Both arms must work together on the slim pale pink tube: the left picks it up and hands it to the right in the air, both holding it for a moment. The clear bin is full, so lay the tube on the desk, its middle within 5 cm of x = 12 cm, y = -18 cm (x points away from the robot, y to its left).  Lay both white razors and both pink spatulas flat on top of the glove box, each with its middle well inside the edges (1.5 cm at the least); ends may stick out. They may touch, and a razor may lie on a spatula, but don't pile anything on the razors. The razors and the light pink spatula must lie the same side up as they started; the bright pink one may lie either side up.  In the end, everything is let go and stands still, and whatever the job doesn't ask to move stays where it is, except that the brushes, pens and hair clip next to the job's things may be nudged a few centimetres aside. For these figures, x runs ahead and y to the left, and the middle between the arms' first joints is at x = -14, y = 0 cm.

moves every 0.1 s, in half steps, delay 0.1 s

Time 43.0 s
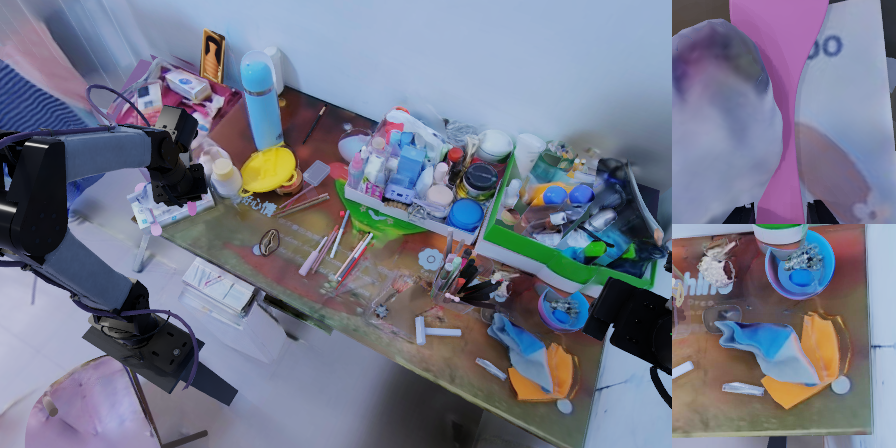C559 R589624288523587543588500452090 L419689378492597523596501527017

L508496503
L509496502
L509496502
L508496503
L508496503
L508496503
L506496502
L506496502
L506496502
L506496502
L506496502
L506496502
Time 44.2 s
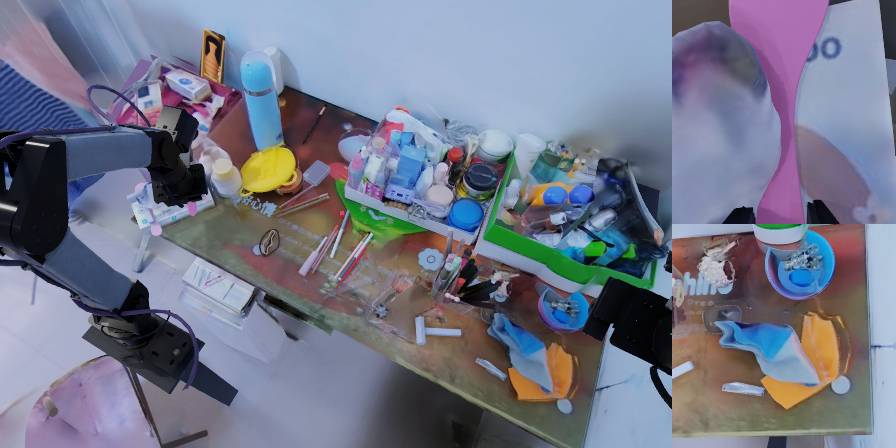C559 R589624288523587543588500452090 L419689378493597523596501527017

L503496502
L502496504
L502496504
L500496503
L500496503
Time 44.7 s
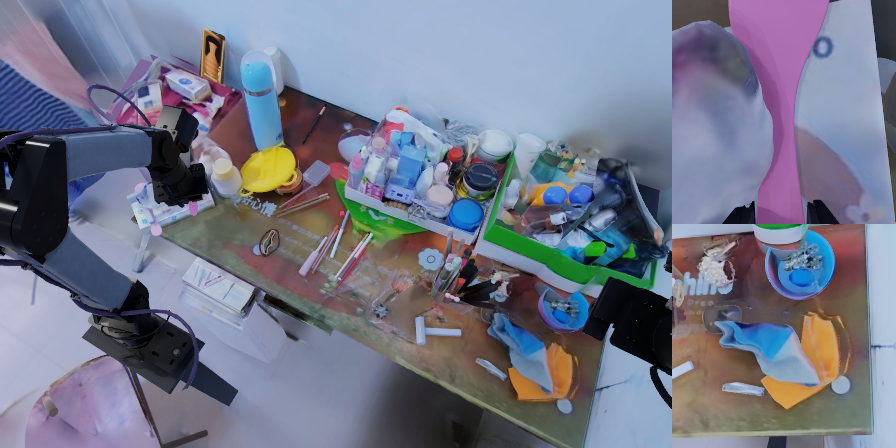C559 R589624288523587543588500452090 L419689378494597523596500526017

L499496502
L499496502
L499496502
L499496502
L499496502
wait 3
L499498502503498500514
L499496502503498500509
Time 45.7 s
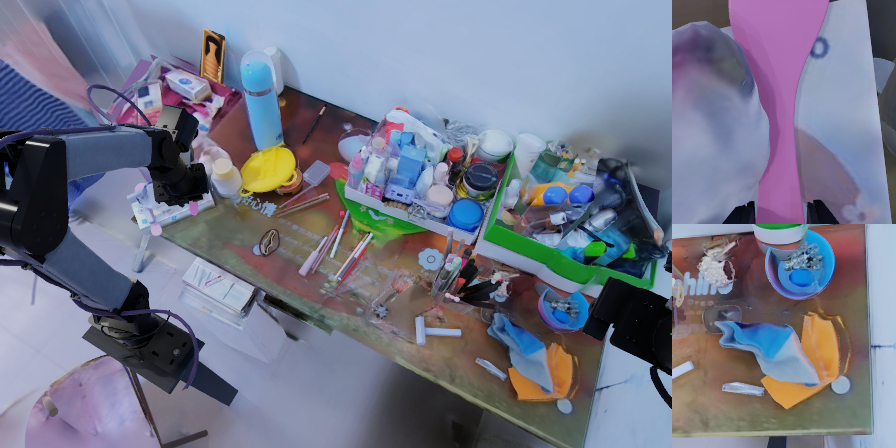C559 R589624288523587543588500452090 L419689378494597523596500526017

L501472511508500499505
L502450517514500498500
L512426507511504499500
L520414491506510499500
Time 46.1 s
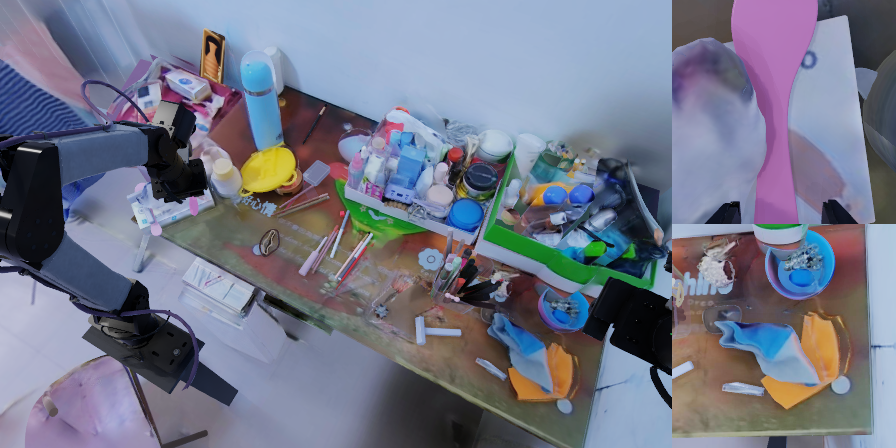C559 R589624288523587543588500452090 L420684380495596527596497526027

L559438458490538503500
L593470431478562505500
L630506420473586509500
L648522424476596511500
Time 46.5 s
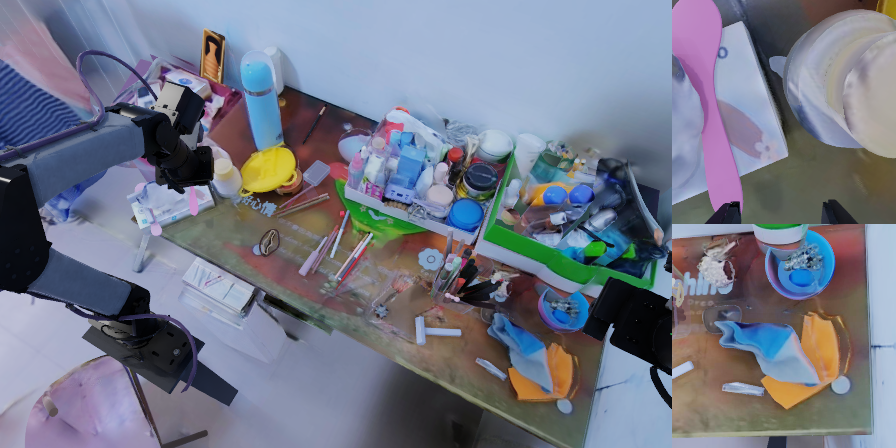C559 R589624288523587543588500452090 L431672377501595530600497506027

L658526434484598513500
L659524438493596512500
L659520438500590510500
L659518435504586508500
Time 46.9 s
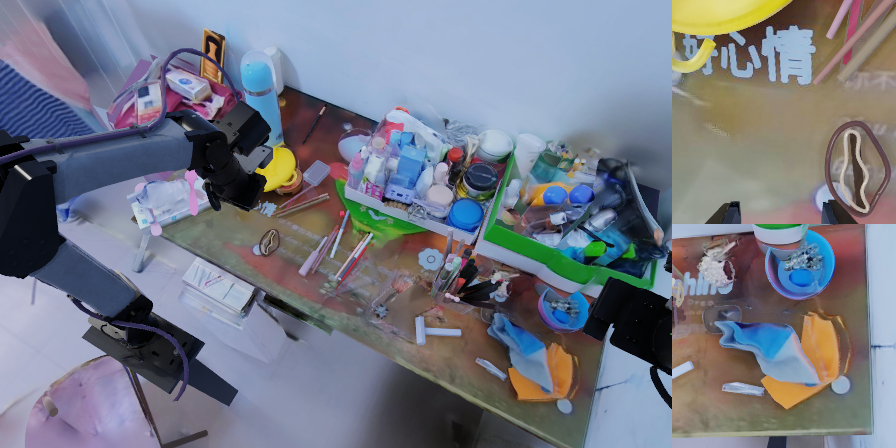C559 R589624288523587543588500452090 L458674366508597521590502456027

L659518432506580505500
L659516429509576502500
L655512427513570500500
L657510425514566498500
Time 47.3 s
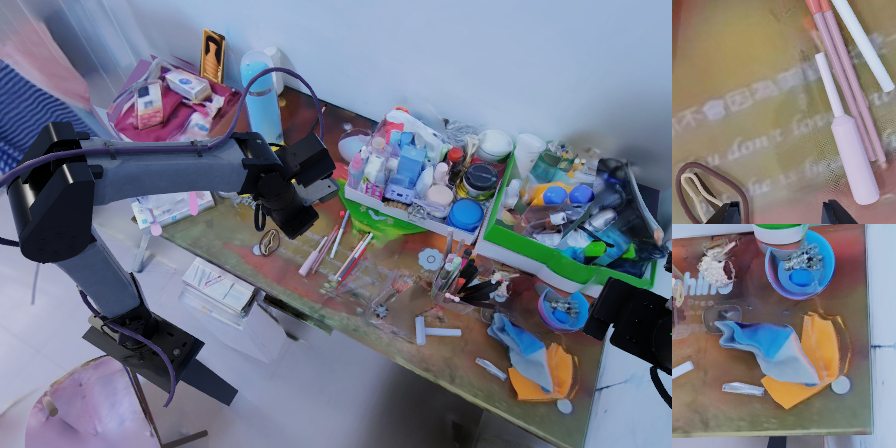C559 R589624288523587543588500452090 L484675353515597518562505422027

L656508420515562494500
L653506417516558492500
L646506409517554488500
L646504404516552487500
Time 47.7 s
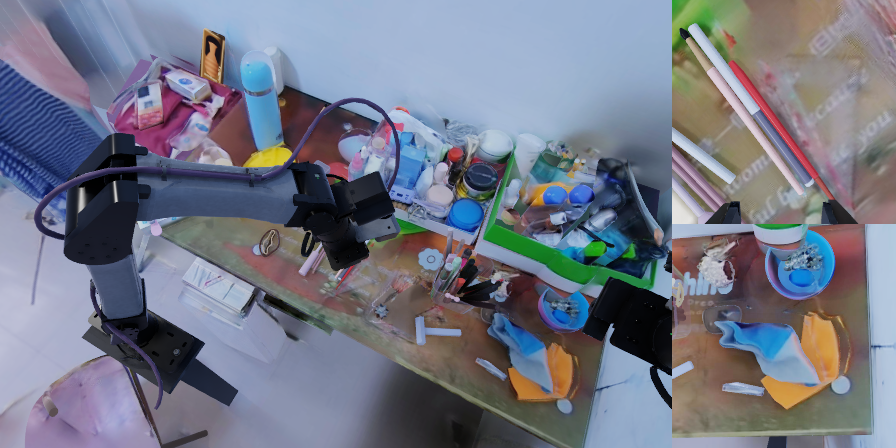C559 R589624288523587543588500452090 L507675339524595518536509407027

L639506393512548484500
L637508386511544483500
L614516386507538488500
L597524388506532489500
